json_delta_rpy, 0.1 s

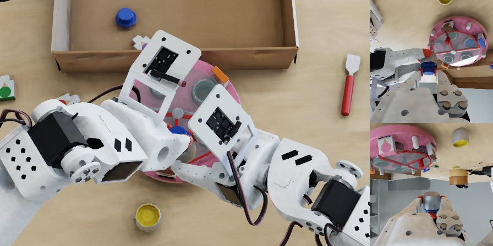R 116 -19 120, 53 74 -42, -81 59 2, 27. L 125 -3 144, 32 -54 -78, 63 74 -25, 18. Camera -120 -2 700, 42 -3 -91, -4 -100 1

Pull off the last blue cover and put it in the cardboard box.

{"right": {"position": {"x": -14.5, "y": -1.1, "z": -26.9}, "rotation": {"roll": -6.2, "pitch": 3.8, "yaw": 5.7}, "grip": 0.14}, "left": {"position": {"x": 66.0, "y": 28.9, "z": -11.1}, "rotation": {"roll": -1.5, "pitch": -1.4, "yaw": 14.1}, "grip": 0.03}}
